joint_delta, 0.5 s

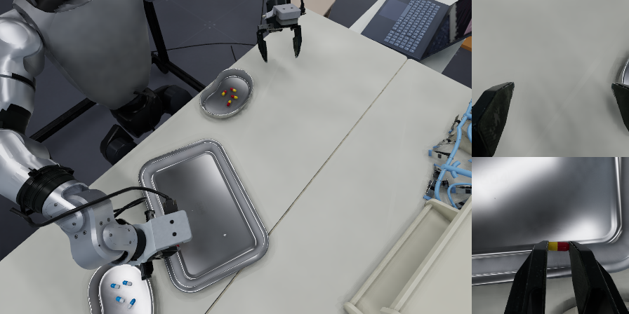R joints -71 -53 58 39 24 35 63, 367 -194 49, 23 36 -90, 85 -53 0, 17. L joints 15 94 -3 15 -66 4 -50, 251 320 82, 57 -44 -69, -59 -80 2, 81. Camera 503 -177 563, -28 35 -89, 77 64 1

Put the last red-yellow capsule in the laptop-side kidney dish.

R536460479304544581446496 L500500500500500500500501
